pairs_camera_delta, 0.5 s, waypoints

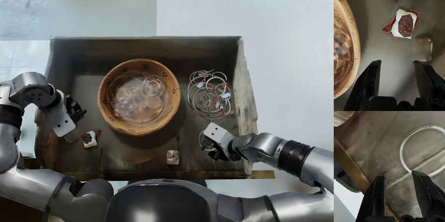R 147 127 604, -33 25 91, 60 -69 40, 29. L -274 20 559, 7 43 90, -85 49 -17, 38. Camera 665, 0 -32 -95

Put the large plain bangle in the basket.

R: position x=-2 y=-6 z=+3 rotation rx=+0.5 ry=+0.5 rz=+0.5 grip=-1 | L: position x=+0 y=+0 z=+0 rotation rx=-0.1 ry=+0.0 rz=+0.0 grip=+1
